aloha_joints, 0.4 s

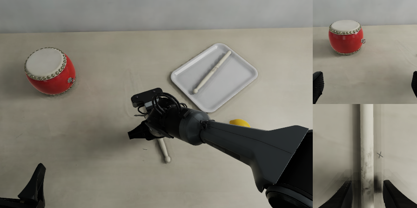R joints 41 123 -78 -14 37 40, 322 5 20, 28 7 -96, 32 -95 2, 37. L joints -5 1 1 1 20 -3, 174 287 177, 96 -8 -28, -7 -100 3, 100. Camera 81 7 620, 47 0 -88, 0 -100 0
[-0.096, 0.013, 0.017, 0.022, 0.357, -0.051, 1.00, 0.711, 2.144, -1.354, -0.250, 0.643, 0.696, 0.37]

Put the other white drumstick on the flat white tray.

[-0.096, 0.013, 0.017, 0.022, 0.357, -0.051, 1.00, 0.714, 2.171, -1.347, -0.286, 0.596, 0.735, 0.38]
